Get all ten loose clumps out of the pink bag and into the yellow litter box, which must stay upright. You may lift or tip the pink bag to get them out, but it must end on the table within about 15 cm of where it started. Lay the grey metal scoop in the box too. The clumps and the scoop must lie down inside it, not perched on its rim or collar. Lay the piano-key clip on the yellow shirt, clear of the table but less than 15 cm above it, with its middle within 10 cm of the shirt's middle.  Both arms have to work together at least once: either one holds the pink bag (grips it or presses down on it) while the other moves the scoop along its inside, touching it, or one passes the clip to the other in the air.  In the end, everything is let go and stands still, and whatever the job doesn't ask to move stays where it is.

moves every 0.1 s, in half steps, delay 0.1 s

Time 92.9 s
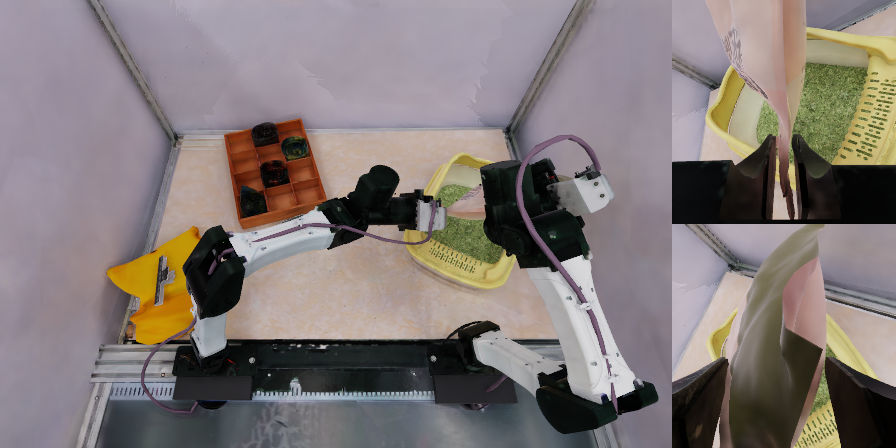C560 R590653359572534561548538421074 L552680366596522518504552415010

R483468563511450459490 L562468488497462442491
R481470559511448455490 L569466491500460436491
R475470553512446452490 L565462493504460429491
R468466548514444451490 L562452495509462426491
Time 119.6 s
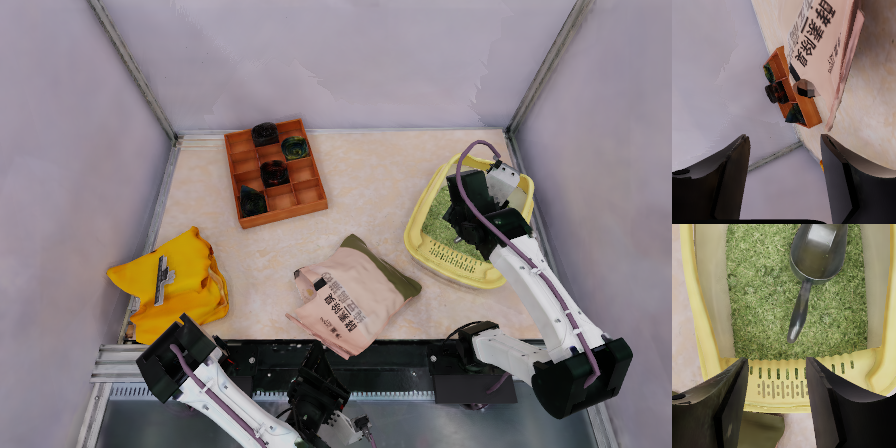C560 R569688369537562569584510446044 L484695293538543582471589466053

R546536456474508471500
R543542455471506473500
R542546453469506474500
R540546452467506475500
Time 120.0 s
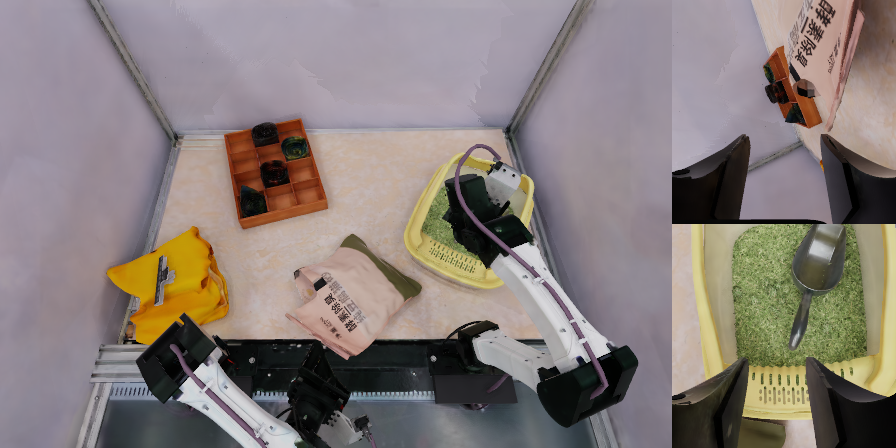C560 R569686369539559571583510446044 L484695293538543582471589466053

R539548451467506475500
R539546451467506475500
R539548451467504475500
R539548451467504478500
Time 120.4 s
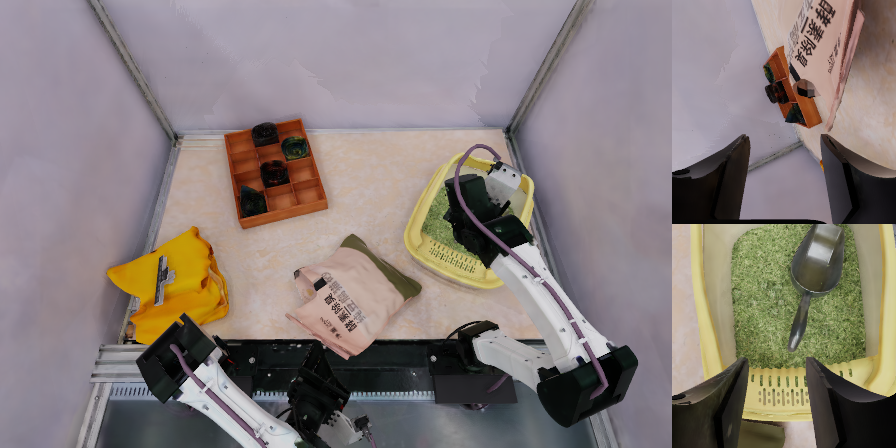C560 R570686369539559570583510445044 L484695293538543582471589466053

R537548452467504478500
R537548452467504478500
R536548450467504478500
R536548450467504478500
R536548450467504478500
R537548452467504478500
R537548452467504478500
R534546451468504479500
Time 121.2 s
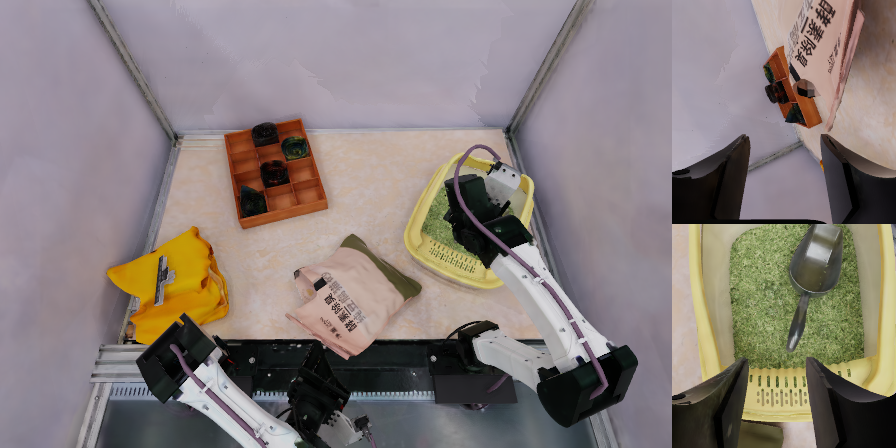C560 R570687369540559570583509445044 L484695293538543582471589466053

R532542452469504478500
R532542452469504478500
R532542452469504481500
R532542452469504481500
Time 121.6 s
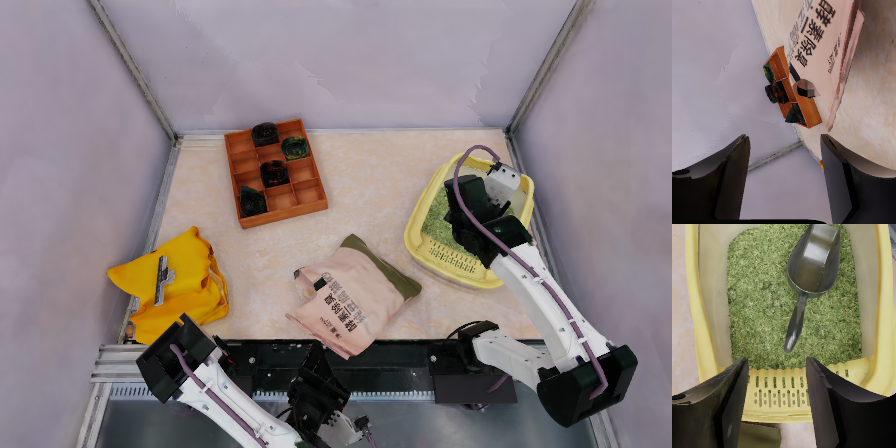C560 R570687369541559570583508445044 L484695293538543582471589466053

R531542453469504481500
R531542453469504481500
R531542453469504481500
R531542453469504481500
R531542453469504481500
R531542453469504481500
R531542453469504481500
R531542453469504481500
R530540455470504483500
R525534458473502485500
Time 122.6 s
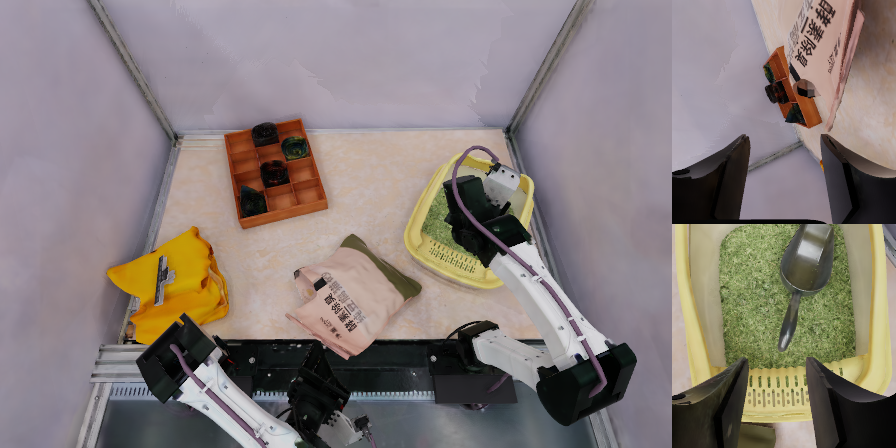C560 R572689368543560567583503444044 L484695293538543582471589466053

R519526464480500488500
R515520469483500491500
R514518472484500493500
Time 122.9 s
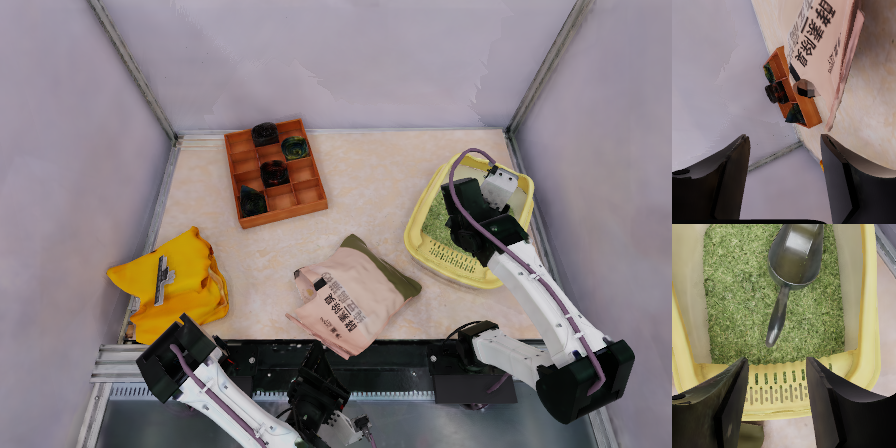C560 R572690367545562565583500444044 L484695293538543582471589466053

done
